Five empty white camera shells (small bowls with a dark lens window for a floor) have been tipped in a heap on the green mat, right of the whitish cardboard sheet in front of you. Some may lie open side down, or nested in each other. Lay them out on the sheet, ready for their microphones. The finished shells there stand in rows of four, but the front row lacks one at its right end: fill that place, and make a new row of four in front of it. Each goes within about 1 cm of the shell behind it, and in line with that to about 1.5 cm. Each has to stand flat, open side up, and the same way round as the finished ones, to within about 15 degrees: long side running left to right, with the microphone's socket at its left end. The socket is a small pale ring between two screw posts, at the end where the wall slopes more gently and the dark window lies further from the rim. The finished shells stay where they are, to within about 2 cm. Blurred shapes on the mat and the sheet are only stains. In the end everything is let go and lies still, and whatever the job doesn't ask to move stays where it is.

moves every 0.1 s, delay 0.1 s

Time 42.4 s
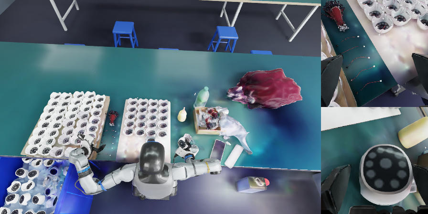C557 R547785359473539588555431547075e579729308 L416745344542557571588495453082e421734280

R501500506500501500460
R501499505500500500460
R501500503500500500460
R501500502500500500460
R501500502500500500460
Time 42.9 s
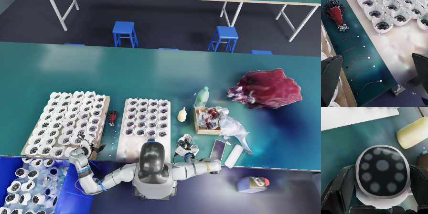C557 R547784361473538589555431546060e579730308 L416745344542557571588495453082e421734280

R500501502499500500460
R500496501
R501492500
R501481499
R501471501
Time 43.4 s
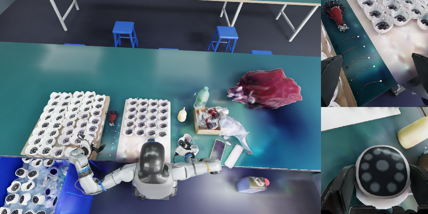C557 R548783360473540588555432548060e579726307 L416745344542557571588495453082e421734280

R500461501
R498457501
R497470500
R496486500
R495497500
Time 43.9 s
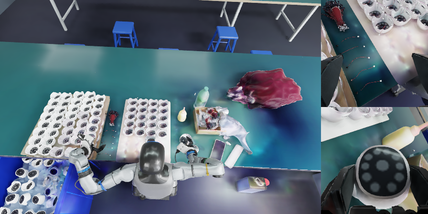C557 R548770360474540588555431548060e578716302 L416745344542557571588495453082e421734280

R499497502
R499497502
R499497502
R499497501
R500498501
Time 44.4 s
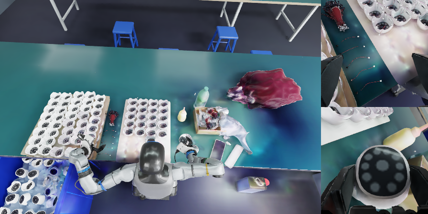C557 R547769361473539588555432548060e578716302 L416745344542557571588495453082e421734280

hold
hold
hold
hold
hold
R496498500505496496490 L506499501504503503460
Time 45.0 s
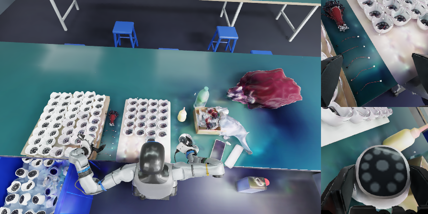C557 R547769361473539588556432547060e578716302 L416745344542557571588495453082e421735280

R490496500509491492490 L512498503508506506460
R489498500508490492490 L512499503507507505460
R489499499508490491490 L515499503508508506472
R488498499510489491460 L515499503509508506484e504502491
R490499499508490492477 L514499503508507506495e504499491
